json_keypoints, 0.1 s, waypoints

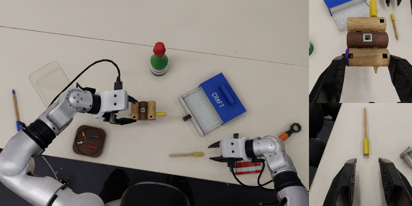R 207 -149 34, -13 77 -62, 99 17 0, 28. L 276 92 135, 11 -78 -62, -99 -14 -1, 50. Camera 88 7 970, 25 3 -97, 14 -99 0
{"right": {"points": [222.3, -241.0, 108.8, 182.8, -152.7, 33.8, 230.3, -144.6, 33.9]}, "left": {"points": [262.6, 185.2, 209.5, 241.7, 87.2, 134.9, 310.7, 96.9, 135.3]}}

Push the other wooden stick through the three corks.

{"right": {"points": [220.4, -241.5, 101.7, 180.3, -149.6, 31.2, 229.2, -141.6, 31.3]}, "left": {"points": [263.6, 186.0, 208.7, 262.4, 90.5, 134.7, 290.8, 94.4, 134.7]}}
